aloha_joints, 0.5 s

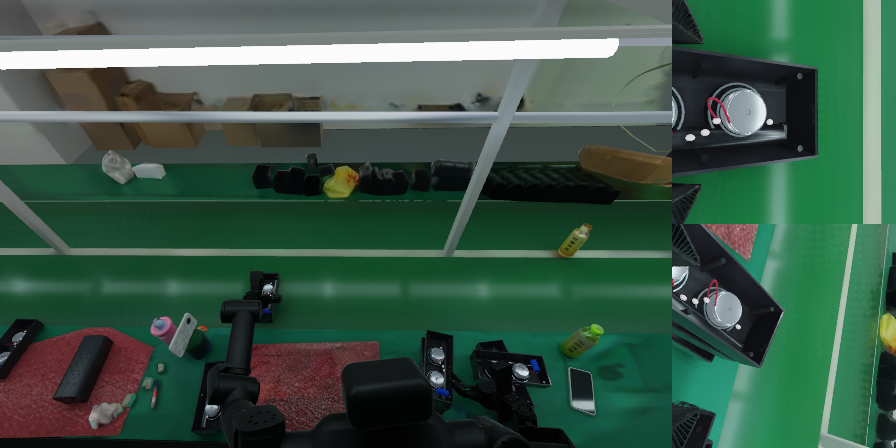R joints 63 -7 -45 -161 -29 42 29, 262 -324 214, 78 23 -58, 27 -96 -2, 108. L joints -39 28 -17 -61 26 54 -8, 643 390 35, 62 -3 -79, -6 -100 -1, 108. Camera -75 70 1246, 69 0 -73, -3 -100 -3
[-0.682, 0.496, -0.293, -1.071, 0.453, 0.941, -0.134, 1.00, 1.103, -0.114, -0.790, -2.807, -0.509, 0.725, 0.512, 1.00]

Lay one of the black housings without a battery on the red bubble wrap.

[-0.667, 0.536, -0.245, -1.237, 0.500, 1.092, -0.095, 1.00, 1.103, -0.114, -0.790, -2.807, -0.509, 0.725, 0.512, 1.00]
